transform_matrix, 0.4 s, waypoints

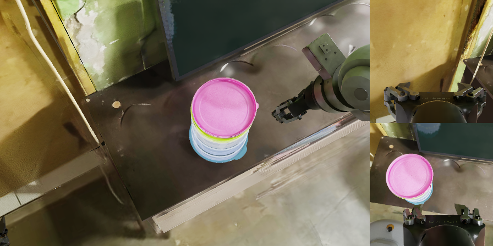R 344 -319 302, 35 2 -94, 18 -98 4, 70. L 419 346 228, 78 -21 -58, -26 -97 0, 102. Camera 108 32 1093, 34 -17 -92, -44 -90 0
right matrix: 0.920 0.176 0.350 0.344 0.180 -0.983 0.022 -0.319 0.348 0.043 -0.936 0.302; gripper: 0.070
left matrix: 0.566 -0.258 0.783 0.419 -0.148 -0.966 -0.212 0.346 0.811 0.004 -0.585 0.228; gripper: 0.102

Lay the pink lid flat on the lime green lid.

right matrix: 0.921 0.176 0.347 0.336 0.179 -0.984 0.021 -0.321 0.345 0.043 -0.938 0.303
